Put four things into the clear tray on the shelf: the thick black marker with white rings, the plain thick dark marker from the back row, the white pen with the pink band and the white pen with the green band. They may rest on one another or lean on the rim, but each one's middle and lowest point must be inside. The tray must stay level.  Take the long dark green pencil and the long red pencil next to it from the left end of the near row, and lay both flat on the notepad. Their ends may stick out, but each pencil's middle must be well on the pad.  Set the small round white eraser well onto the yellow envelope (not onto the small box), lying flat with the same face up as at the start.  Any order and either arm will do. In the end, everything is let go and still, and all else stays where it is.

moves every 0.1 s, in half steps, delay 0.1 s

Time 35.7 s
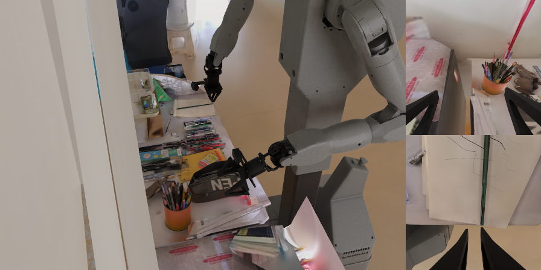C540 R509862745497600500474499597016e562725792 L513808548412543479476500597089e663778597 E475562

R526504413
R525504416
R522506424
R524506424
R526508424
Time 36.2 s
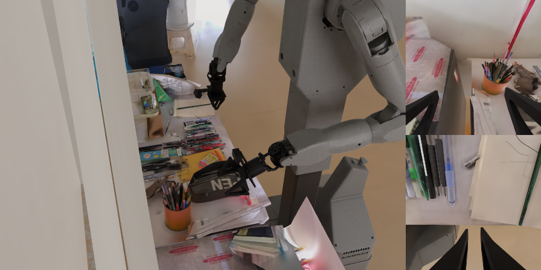C540 R513862728497600499474500597016e561730788 L513808548412543479476500597089e663778597 E475562

R528508421e510546478
R526508422e512548475
R534510422
R539510425
R532508423
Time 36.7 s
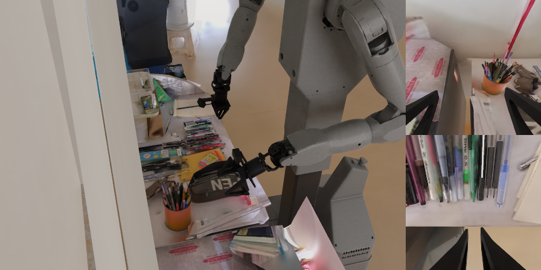C540 R518862710496600499474500597016e562740783 L513808548412543479476500597089e663778597 E475562

R528506421
R526506422
R528506421
R528506421
R526506422
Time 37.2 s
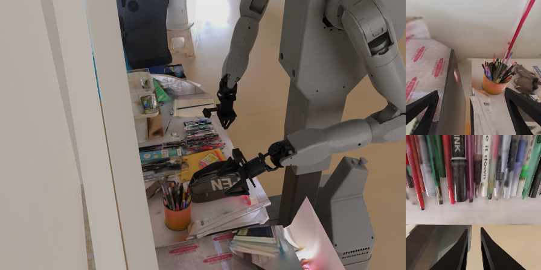C540 R523863692496600499474500597016e562749775 L513808548412543479476500597089e663778597 E475562

R521506427
R516508436
R511508449
R496512466
R482514481
